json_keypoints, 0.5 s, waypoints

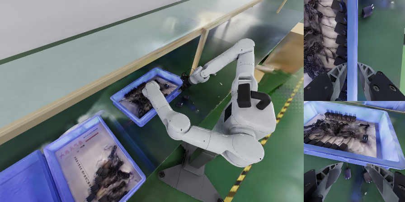R 379 -281 179, 48 -10 -87, -18 -98 1, 65. L 505 -37 134, -11 -15 -98, -94 34 5, 23. Camera 286 514 999, 26 -55 -79, -91 -41 -1
{"right": {"points": [320.9, -269.7, 283.8, 386.7, -239.5, 179.1, 371.3, -323.3, 179.9]}, "left": {"points": [517.8, -18.5, 252.2, 484.9, -29.2, 135.4, 525.1, -43.8, 133.2]}}

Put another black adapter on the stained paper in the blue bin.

{"right": {"points": [288.6, -245.6, 179.2, 345.2, -200.4, 74.5, 345.2, -285.2, 72.2]}, "left": {"points": [517.7, -18.6, 252.1, 495.4, -33.2, 134.7, 514.1, -40.0, 133.7]}}
